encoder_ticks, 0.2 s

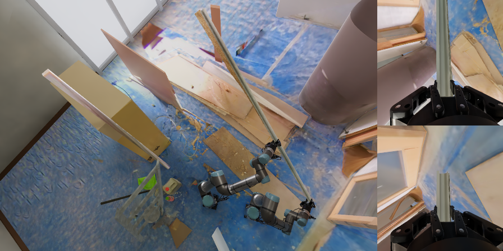R joints -10 -81 133 -160 -38 -116, 259 -739 160, 75 -32 -58, -13 78 -61, 39. L joints 33 -63 34 -111 -63 -69, 641 -285 663, 75 -31 -58, -13 79 -60, 39. Camera -1 7 2595, 30 25 -92, 25 -95 -17
1930,1127,3557,233,1621,729,39,2425,1328,2438,789,1334,1267,39

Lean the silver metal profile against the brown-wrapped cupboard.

2035,1203,3644,-144,1662,1050,0,2433,1325,2411,672,1379,1410,0
